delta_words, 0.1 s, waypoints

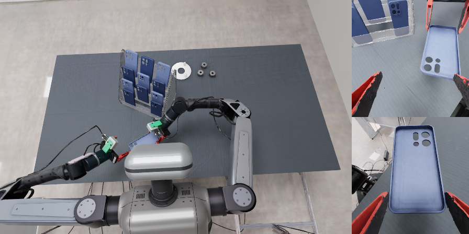R -122 968 216, -60 62 -51, -54 15 83, 71. L -274 918 160, 53 66 52, 73 -6 -68, 97. Camera 1141, -1 95 32, 100 1 0

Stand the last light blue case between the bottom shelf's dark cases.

R right 52 up 18 away 21 tipnear 17 cw 6 tipleft 3 close 12 L right 16 up 28 away 11 tipaway 2 ccw 9 tipright 15 open 1
